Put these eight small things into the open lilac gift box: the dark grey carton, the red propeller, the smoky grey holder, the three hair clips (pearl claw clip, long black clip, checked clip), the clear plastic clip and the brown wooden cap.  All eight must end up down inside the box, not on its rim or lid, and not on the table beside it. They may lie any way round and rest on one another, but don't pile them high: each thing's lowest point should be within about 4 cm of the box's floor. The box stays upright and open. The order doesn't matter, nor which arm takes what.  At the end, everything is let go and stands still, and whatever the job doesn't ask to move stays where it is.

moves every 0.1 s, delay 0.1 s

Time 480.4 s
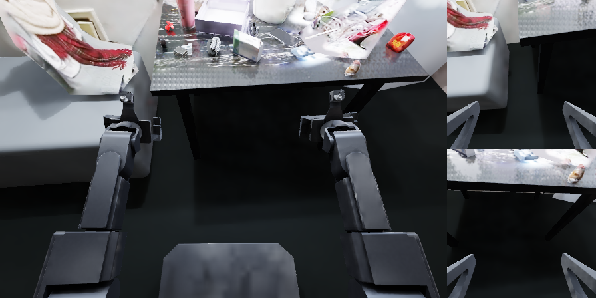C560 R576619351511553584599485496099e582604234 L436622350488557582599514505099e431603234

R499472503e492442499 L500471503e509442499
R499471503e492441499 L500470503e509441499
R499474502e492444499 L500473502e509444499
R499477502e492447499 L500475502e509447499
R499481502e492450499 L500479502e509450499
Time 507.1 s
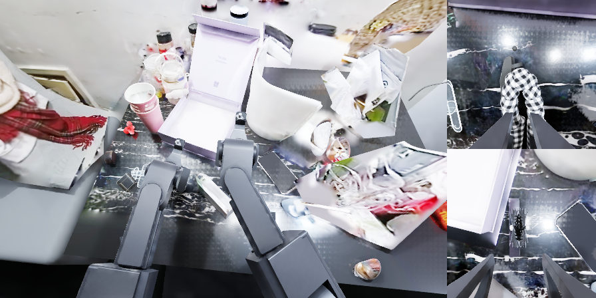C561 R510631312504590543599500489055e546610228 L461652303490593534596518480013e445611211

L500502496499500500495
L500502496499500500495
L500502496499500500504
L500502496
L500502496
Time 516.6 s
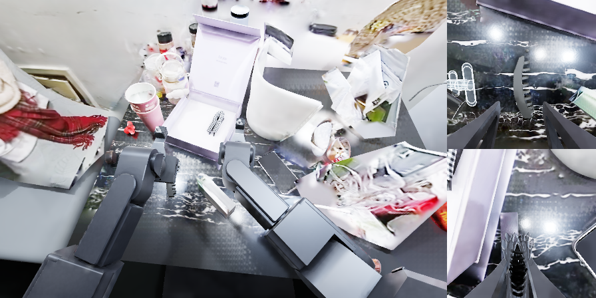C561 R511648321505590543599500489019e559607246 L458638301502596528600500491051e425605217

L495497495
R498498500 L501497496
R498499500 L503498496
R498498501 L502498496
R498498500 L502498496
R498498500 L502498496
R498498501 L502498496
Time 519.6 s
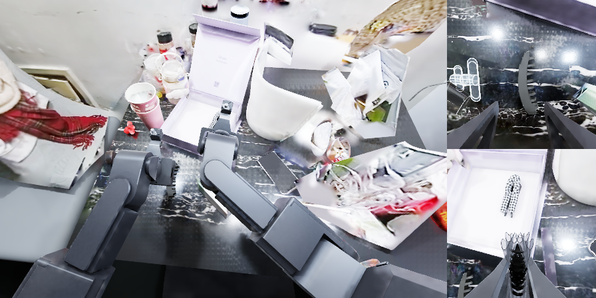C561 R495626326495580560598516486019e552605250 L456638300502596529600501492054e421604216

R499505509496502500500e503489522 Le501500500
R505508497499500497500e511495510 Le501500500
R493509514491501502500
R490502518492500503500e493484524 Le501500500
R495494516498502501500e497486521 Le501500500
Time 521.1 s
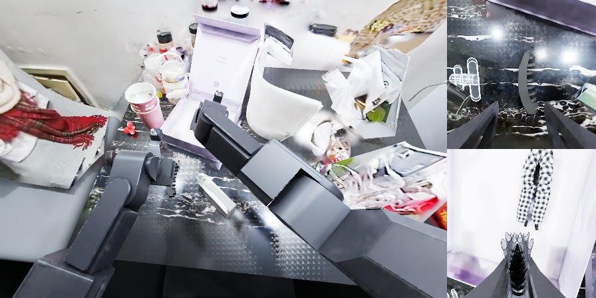C561 R485642338482594530595525479019e545592273 L456638299502596529600501492054e421604216

R499513502
R503516501
R503514498
R500509497
R497504497e500497503
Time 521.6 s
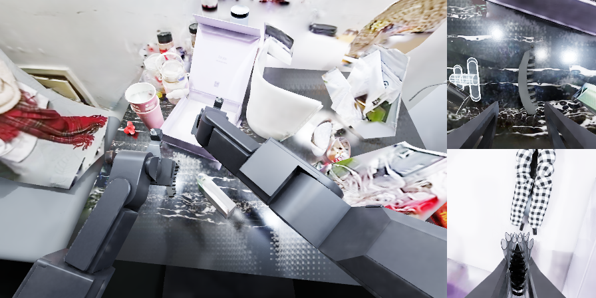C561 R486648339483594531595524479019e545591274 L456638299502596529600501492054e421604216

R496502497e500497503
hold
R501498502
R501498502
hold
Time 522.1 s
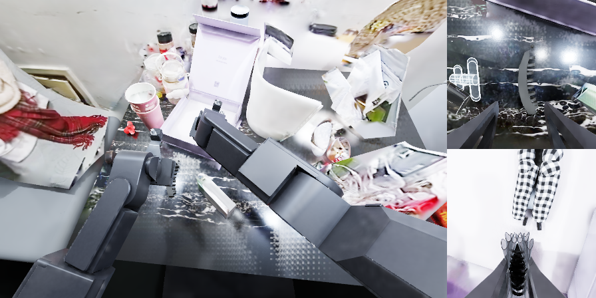C561 R484649338481594529594525479019e545591274 L456638299502596529600501492054e421604216

hold
hold
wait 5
R500500500500500500514 L502503500500499500500
R501500500500500500512 L503507499500498500500
R500499500500500500508 L504518498499496500500
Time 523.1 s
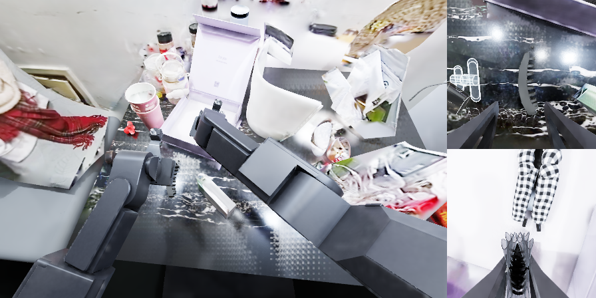C561 R484649338482594529594525479026e545591274 L456637300502596530600501492054e421604216

L507527497499495499500
R500493500e505495507 L506534496497497499500e507502499
R500486500e507493509 L503534498496499500500e502500504
R500467503 L501529501496500501500
R500453503503498500500 L499525503497500501500
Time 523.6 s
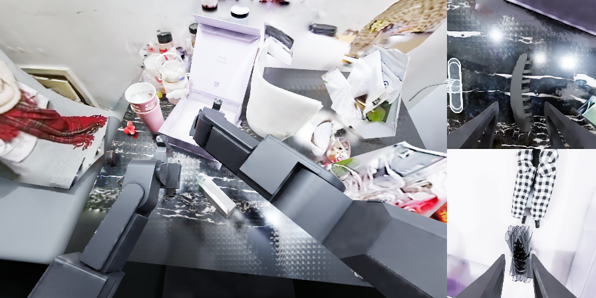C561 R485646337483595527595523477030e546589276 L459648300501595531600499497054e424605215

R504448496507496499500 L500518505
R511451486508496498500 L501515504
R522477473508495497507 L502511503
R527496467508494497507 L503508502
R527511461505496497508 L504505502499500499494
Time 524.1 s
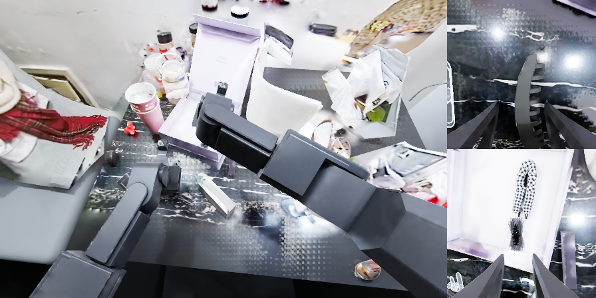C561 R492628333488592537596520482034e557587280 L457654302500595530600501497054e425605216

R525515460503496498505 L504504502499500499494
R519509466503496499505 L503503502499500500489
R519506471503497499500 L503502502499500500489
R516507475502497499500e517514474 L503502502499500500489
R514507477502498499500e514515473 L503502502500500500489e497498506
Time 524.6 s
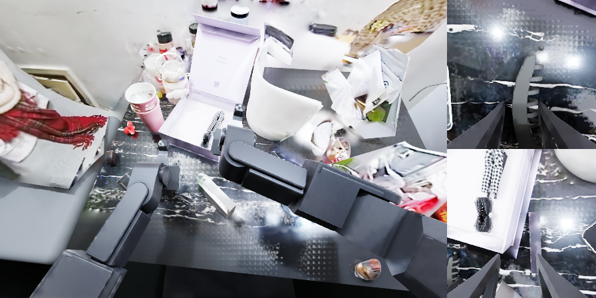C561 R504633320491590544598516488041e571593271 L457655302500596530600501497037e425605217

R510508477 L503502502500500500489e497498506
R510504484500499500500 L502502501499501500489
R508501490501499500505 L499502501499500500489
R505501492500499500505e504506486 L498502501499500500494
R501503491e501507487 L498502501499500501494
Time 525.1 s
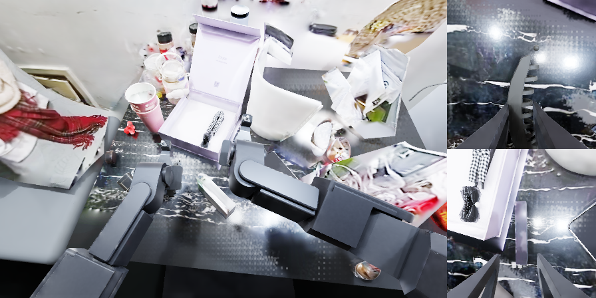C561 R509635314492589546598514490044e575597264 L459655302501595530600499498026e425606217

R500504492 L498502501499500501494
R499500496 L498502502500500501505
R498499497 L498502502
R497499497 L498502501
R498500497 L498502501
R498500496 L498502500
R499500496 L498502501
R498500497 L498502500
R498499497 L498502500
R498500497 L498502500
R498500497 L498502500
R498500496 L498502500
R499500497 L498502500
R499500497 L498502501
R498500497 L498502501
R498499497 L498502500
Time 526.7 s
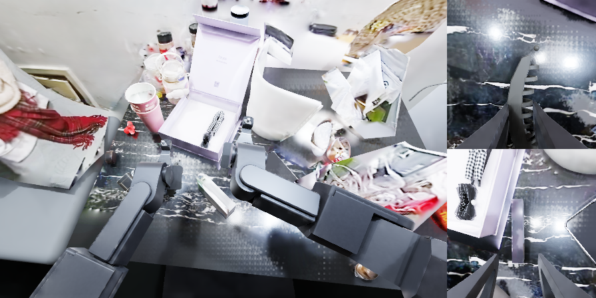C561 R510636313493589546599514490045e576598261 L459655302501595530600499497026e425605218

R498500497 L499502499
R499500497 L499502499
R498500496 L499502499
R498500497 L499502499
R498500497 L499502499
R499500497 L499502498
R499500497 L499502498
R498500497 L499502498
R498499497 L499502498
R499499497 L499502498
R499499497 L499502498
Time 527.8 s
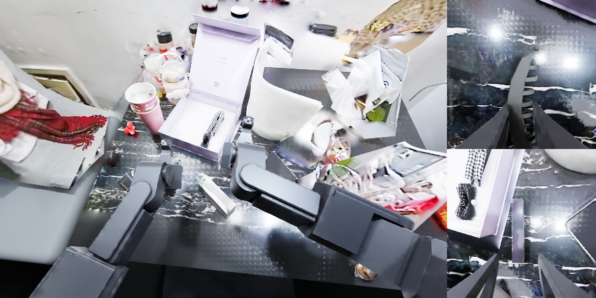C561 R510636313492589545598514489045e576598261 L459655303501595530600499497026e425605218

R498500497 L499502498
R498500497 L499502498
R499500497 L499502498
R499500497 L499495498
R499500497 L499488498
R499500498 L499468499500501500500
R499500497 L501449502502503499500
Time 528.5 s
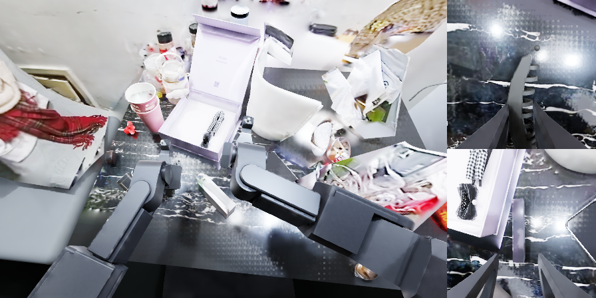C561 R510635313492589545598514490045e576598261 L458654301500597526600500498026e424605219

R499500497 L506432511505505499500
R498500497 L508426518506506499500
R498500497 L517439542508507498500e493489550
R499500497 L524458557507508498500e496484567
R499500497 L527478566503509500500
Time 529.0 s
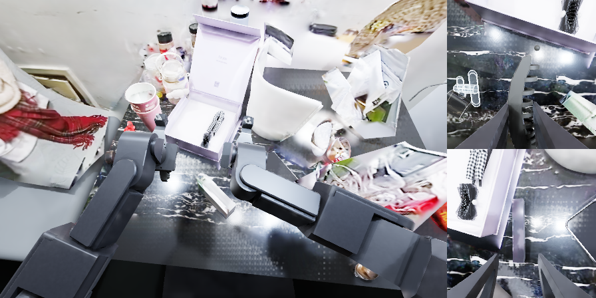C561 R510635313492589545598514490045e576599261 L462630309504596528599499489026e420602231

R499500497 L525493566500507501500
R498500497 L527502563499506499500
R498500497 L535502562499507498500e526478560
R499500498 L529501560499506499500e524473558
R499501498 L523499559499506501500
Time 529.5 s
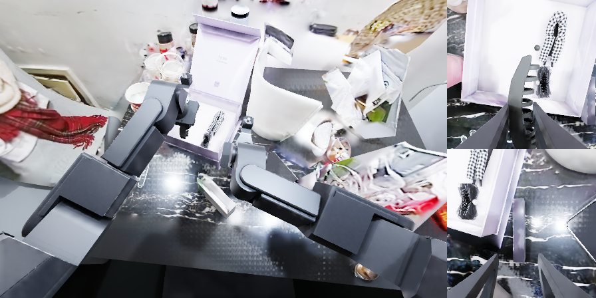C561 R510635313492589545598514490045e576599261 L473626341507595529597500476026e427593261

R499501498 L524509549498505500500
R499501497 L524519542498505500500
R500501497 L516534523497504500500
R499501498 L508541510497502500500
R499500498 L505541499497501500500
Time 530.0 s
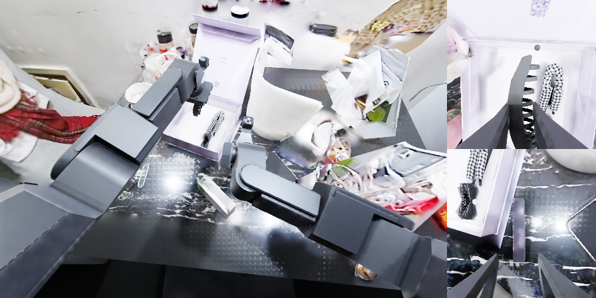C561 R510635313492589545598514489045e576599261 L480633364509595530595502467026e437582280

R499500498 L506539495497502500500
R500500498 L509530496
L508525497
R499500498 L508517499
R499500498 L509512500
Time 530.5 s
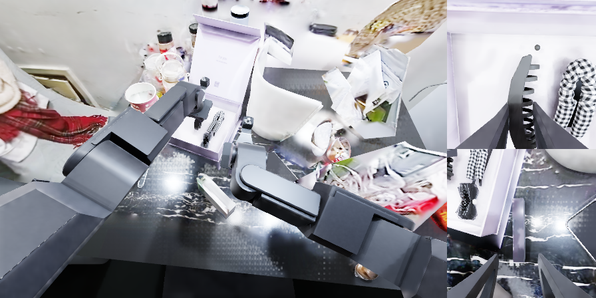C561 R510635313492589545598514490045e576599261 L479651362509596527594501466026e442582282

R499500498 L510505501
R499500498 L510501502
L511498502
L510498500
L511498499
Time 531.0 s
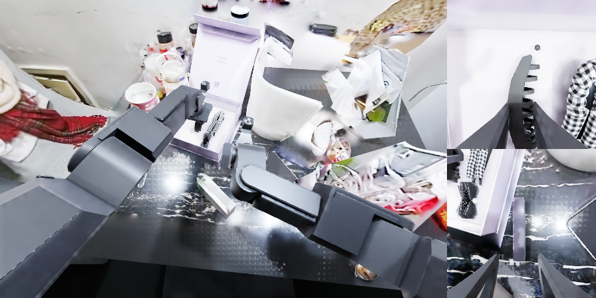C561 R510635312492589545598515490045e576599261 L478654363508596527594501466026e443581283

L510498499
L511497499
L511497500
L511497500
L511497499
L510497500
L511497500
L511498499
L511498499
L511497499
L511498499
L511497500
L510498499
L511497499
L511497499
L511497500
L511497500
L511498499
L511497499
L511497499
L511497500
L511497500
R500504502 L511497500500501498514
R500508503 L511498499500501498512
R501517507500500499500 L510497500500501499509
R500525511 L511497499
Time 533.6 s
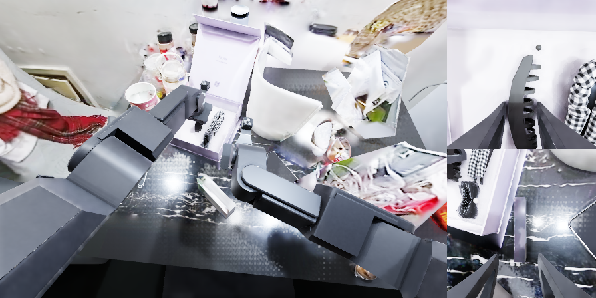C561 R509637313490589545598515491045e576599260 L478654363508596527594501466036e443581283

R500527512 L511491500
R500526511e488507490 L512484500
R500522510e489506492 L512465501502498498500
R500521508 L513447503505495497500
R500516507 L508438499507489497500
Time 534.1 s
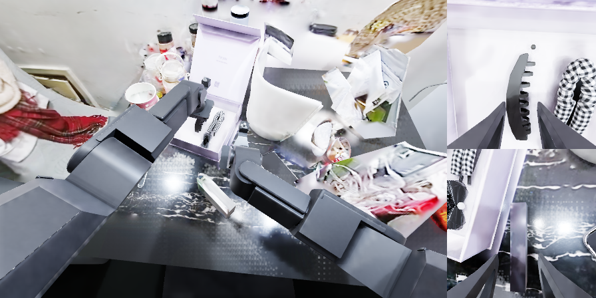C561 R508647318490589545598515492045e572602256 L480648362506597524595502470037e443582282

R501514506 L501434494507483498500
R500510503 L492453475508480497505
R500507502 L481473458509478497505
R499504501500500500494 L470497441505479497506
R499502501500500500494 L467504439504481497500
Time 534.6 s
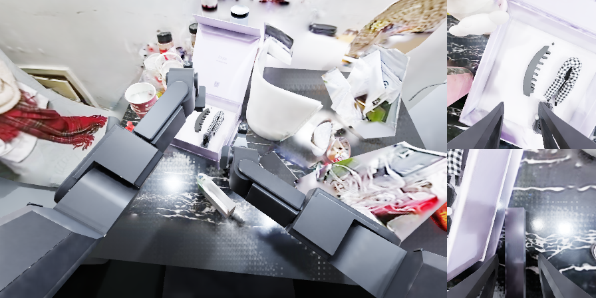C561 R509652320491589545599514491045e570603255 L471630350493595531600505507041e436590270

R499502500499501500489 L468498445506481498506
R499502500499501500489 L469495448507481498505
R499502500500500500489 L471498449506482498506
R499502500500500500489 L470500450505482498500e482509455
R500502500499501500489 L472499455504484498505e483506460
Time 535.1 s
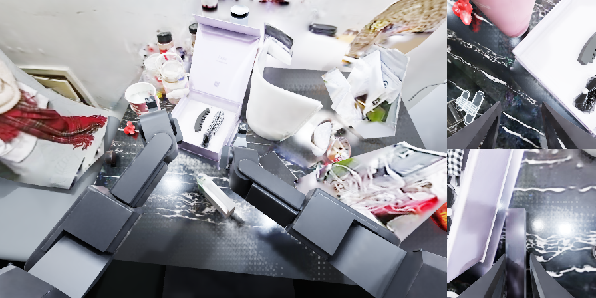C561 R508652320491589545599515491025e570603255 L453634323481593532590504543049e427601244

R500502500499501500489 L473496459504486500500
R500502500500500499491 L479498462504486498505
R499502500500500499492 L480499464504487498500
R499502500500500499495 L479498469504488499500
R500502501500500500495 L481496473503490499500
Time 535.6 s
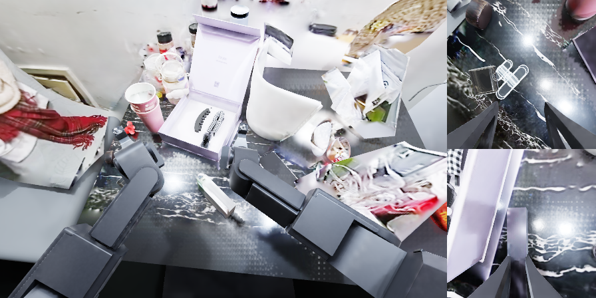C561 R509652320491589545598515491015e570603255 L440637303472592529576503565054e422604227

R500503500500500499504 L484495477503491499500
R500503500 L486495480503492499500e509505471
R500503500 L489496484503494499500e513506472
R500503500 L495497485503493497500
R500503500 L502496490502496497500
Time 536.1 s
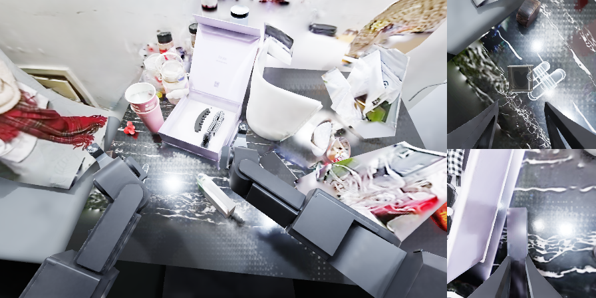C561 R508652320490588546599515492015e570603255 L431638293466590527566503575054e422605215

R500503500 L502495494502498498500
R500503500 L502494498503499499500e511503491
R501503500 L503495498e511503491
R501503500 L505496497502498497500
R501503500 L504495498
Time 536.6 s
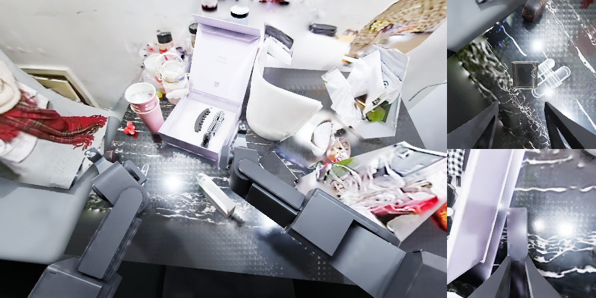C561 R508652320490588546598515491015e570603255 L430638291466590526565502576054e425605212

R501503500 L503494499
R501503500 L504494499
R501503499 L504494499
R501503499 L503494499
R501503500 L503494499
R501503500 L503495500
R501503500 L503495499
R501503500 L504495499
R501503500 L504495499
R501503499 L504495499
R501503500 L504495499
R501503500 L504495499
R501503500 L503496499
R501503500 L501497499
R501503500
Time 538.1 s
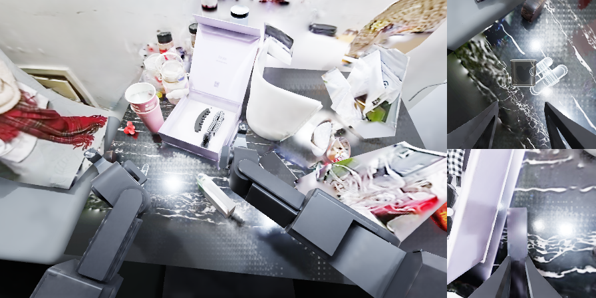C561 R508652320491588546598515491015e570603255 L431637291467590528564500576054e426606212

R501503500
R501503500
R501496500
R501490500
R500471500501496499500
R499453503503492500500
R496436513507484500500
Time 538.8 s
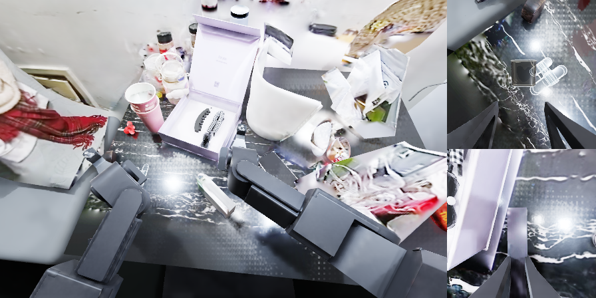C561 R507648317490591541599514493015e571601257 L431637291467590528564500577054e426606211

R493431518509479499500
R478448523510472499500
R465467527510468499500e502478530
R458488530507468498500e489479530
R455499536506470497500
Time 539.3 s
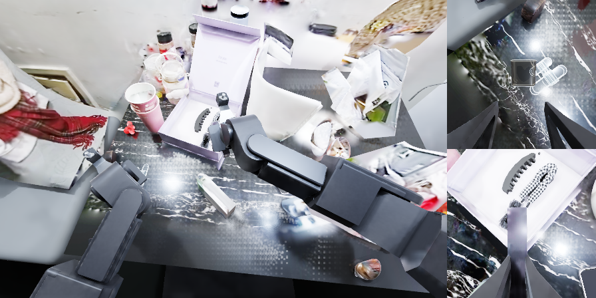C561 R496626324469585542591513540015e577590273 L431637291467590528564500577054e426606211

R452498539506472497500
R454498538506473497500
R465504533505475496500
R475510529504478495500
R484520523504483496500
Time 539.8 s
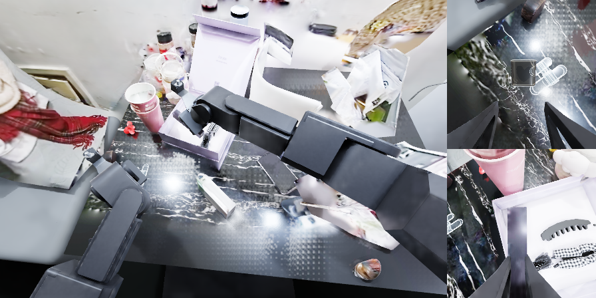C561 R471625337450582528556506582014e564577289 L431637291467590528564500577054e426606211

R489528520503487496500
R497535512502490496500
R504537508502492496500
R508531508502496496500
R509526509501500496500
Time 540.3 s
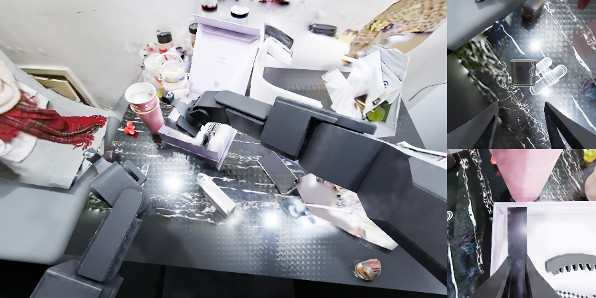C561 R465639341445581519536502593014e553571294 L431637291467590528564500577054e426606212

R503517506
R501514504
R501510503
R502507502
R502503502
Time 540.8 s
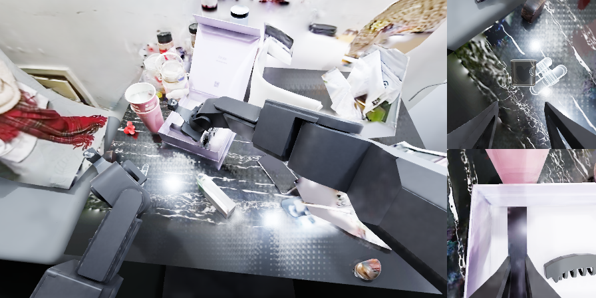C561 R466647343447582520536501593014e547570293 L431637291467590528564500577054e426606212

R501500502
hold
R499498501
R499499501
R499498502
R499499501
R499499501
R499498502
R499498502
R499499501
hold
R499498502
R499498501
R499498502
R499498501
R499498502
R499499501
R499498501
R499498501
R499498501
R499498502
R500498502
R499499501
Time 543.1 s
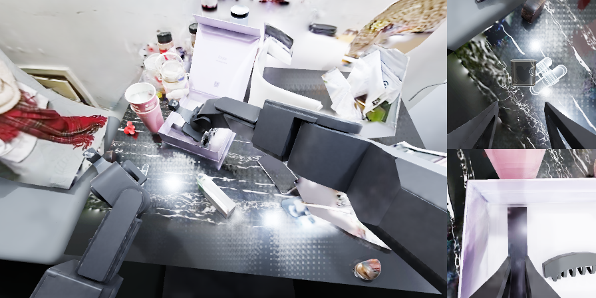C561 R467647343447583520537501593014e547570293 L431637291467590528564500577054e426606211

hold
R499499501501499499514 L499504501
R499499501501499499512 L497508503
R499499501501499499508 L495518504498501500500
L492525505
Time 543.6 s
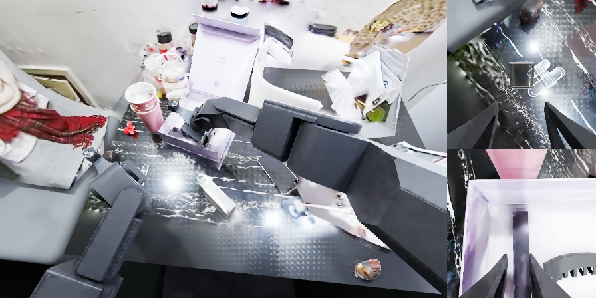C561 R467647343447583520536500593025e547570293 L431638292467590530565498576054e426606211

R500492501 L490529505497500501500
R500484501 L491527505
R498462501501501502500 L491524505
R502446505501503503500 L492521504
R516440497502504505500 L493517505
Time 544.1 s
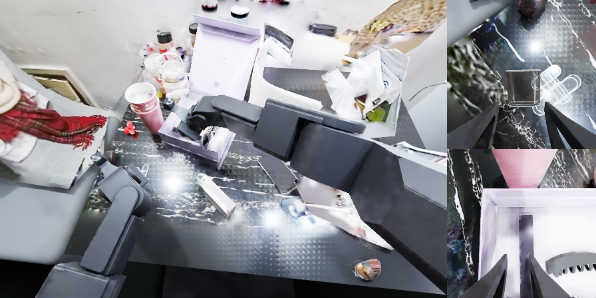C561 R466641341450584520537500593025e551571293 L427649294467590529566500575054e428606211

R525442485503505506500 L495513505
R540456467502503506508 L497509505
R550473454501502505508 L498506504
R555480451500502504509 L499504504499500499494
R556477454501502504505 L499502504499500499494
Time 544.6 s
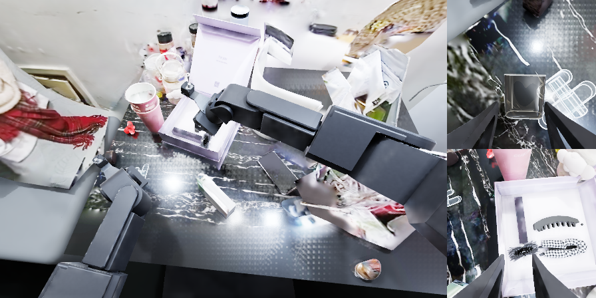C561 R485622333449582528546498589033e580574287 L426653295466590528566501575053e429607211

R555473456502502504508e564507457 L498501504500500499489
R556475455502503503506e561503453 L498501504500500500489
R556478456501504503508 L498501503500499500489
R558477456502503502505 L499501503499500500489
R557476460502503503507 L499501503499500500494
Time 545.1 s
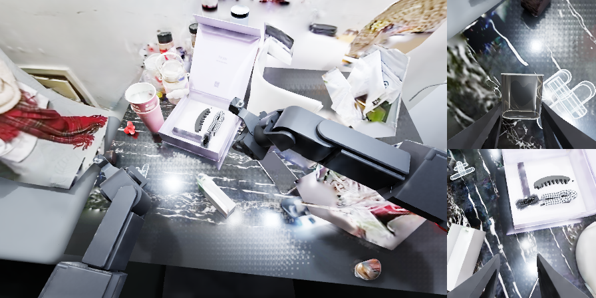C561 R513614313449580532552499586043e609575268 L426653295467590528566500575044e429607211

R554479459501503502505 L499501504500500500494
R549481462501503502507 L499501504500500500494
R545481465501502502500 L499501503499500500505
R542484468500502501505e535466458 L499501503
R539485472500503500500e531464461 L498501504
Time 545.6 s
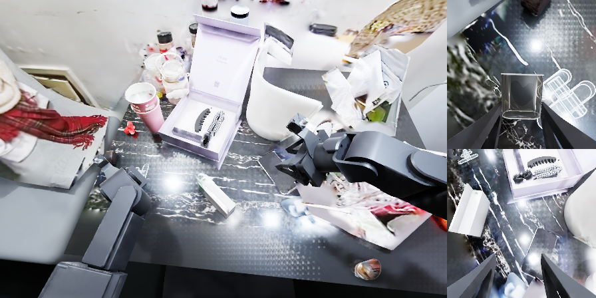C561 R538607297448577537556499583052e633562248 L426653295467590528566500575044e429607211

R532487474500502501504 L498501504
R531487476500502500500 L498501503
R528489480 L498501503
R523490481500501500500 L498501503
R517491486 L498501503
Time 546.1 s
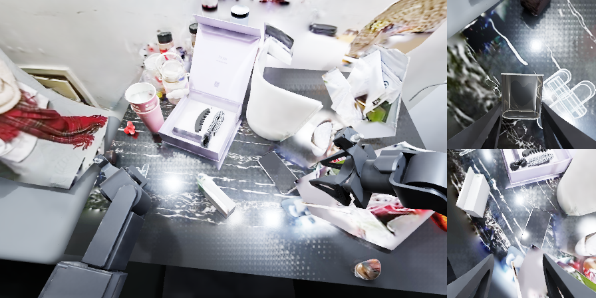C561 R553603287449576539560499580056e644546235 L426653295468590528566500575044e429607211

R516494487 L498501503
R510494491 L498500503
R507495493
R503495496
R501496497
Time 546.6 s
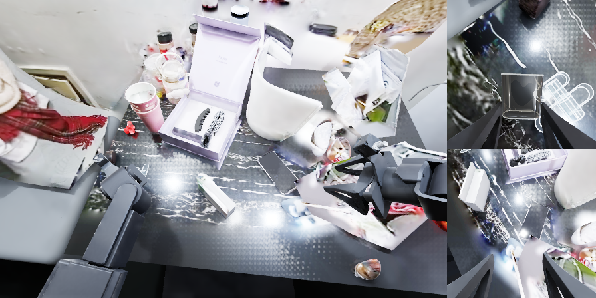C561 R558601283449576539560499580056e647537231 L426653296467590528566500575044e429607212

R501496498
R501496498
R501496498
R501496498
R501497498
R501498499
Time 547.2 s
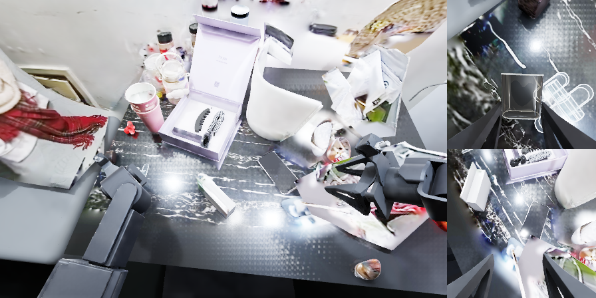C561 R558601283449576539560499580056e647536231 L426653296467590528566500575044e429607212

hold
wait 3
L500493499
L500486499
L500466501501505501500
L500447504503509501500
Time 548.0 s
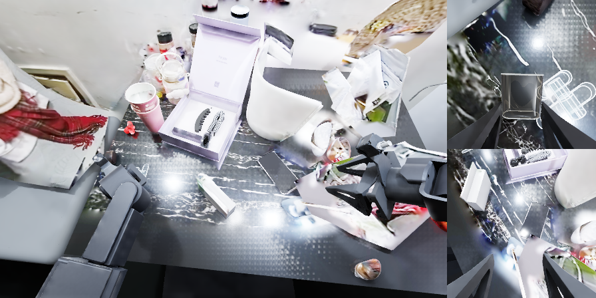C561 R558600283449576539560499580056e647536231 L426652295469592524565502576044e427606213

L504434513506517501500
L510432519506522500500
L524448540506524501500
L534464558507523501500
L544482564504522499500
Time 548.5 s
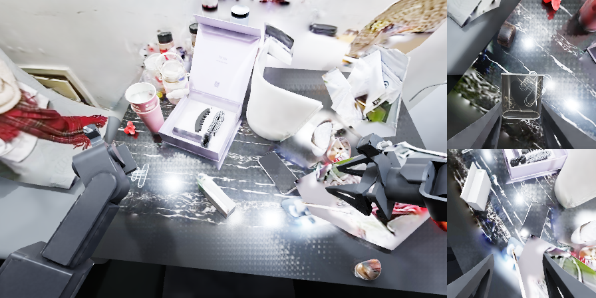C561 R558601283449576539560499580056e647536231 L430629304477591535585502552044e413599221

L544496559501520499500
L544502557499519499500
L543501558500518500500e516488556
L541499560500518500500e516484557
L540499559500518501500
